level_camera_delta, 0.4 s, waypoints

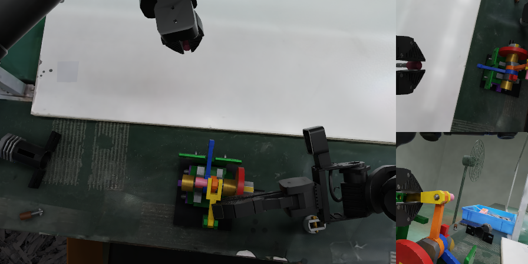R 40 741 -6, -98 7 -16, 3 97 23, 14. L -22 657 286, 16 98 -15, -98 14 -16, 13. Camera 893, 0 98 19, 100 0 0

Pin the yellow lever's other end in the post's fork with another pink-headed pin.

R500500500500500500486 L533479398503549488487
